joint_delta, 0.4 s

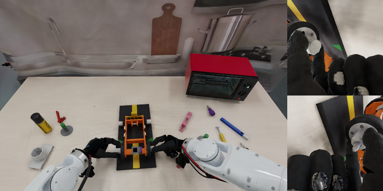R joints -57 -41 12 -89 38 6 -1, 383 -42 54, -9 99 6, -56 -10 82, 17, tips 0 -140 191, 4 -168 185, -4 -127 90, 6 -125 86, 10 -127 69. L joints 105 -61 -73 -99 36 -4 -7, 371 108 57, -9 -87 -49, 95 8 -31, 17, tips -19 144 188, -17 165 179, -11 134 94, -1 132 79, 10 126 67. Camera 93 -15 699, 68 1 -73, 0 -100 -2

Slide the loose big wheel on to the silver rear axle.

R498497497500490497487483t500500500i500500500m500500500l500500500 L499495503522507477527483t499500500i500501500
